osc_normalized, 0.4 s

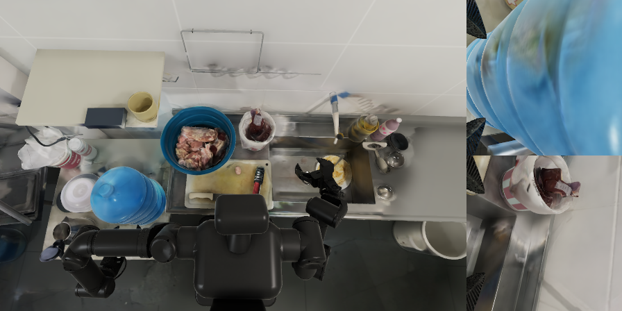R 375 -327 369, 78 23 -58, 29 -96 1, 95. L 67 552 201, 73 5 -68, 9 -100 2, 95. Camera 41 12 1506, 29 1 -96, 1 -100 0

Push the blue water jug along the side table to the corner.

[0.000, 0.000, 0.000, 0.000, 0.000, 0.000, -1.00, 0.083, 0.005, 0.019, 0.006, -0.041, -0.004, -1.00]
